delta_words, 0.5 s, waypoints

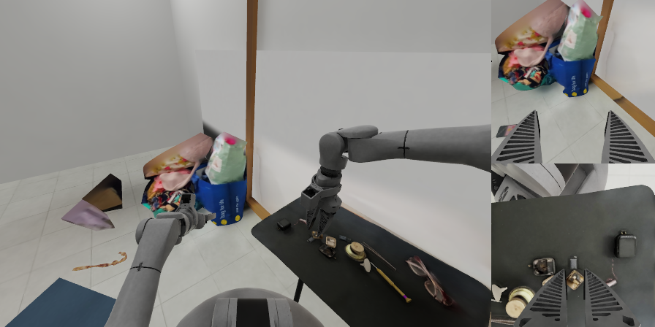R 252 554 496, 0 100 -1, -57 0 82, 32. L -195 634 642, 3 63 77, 100 -4 -1, 119. Base. Camera 602, 0 50 87, 100 -1 0

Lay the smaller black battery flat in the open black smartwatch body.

R left 4 down 8 near 6 tipaway 0 open 2 L right 0
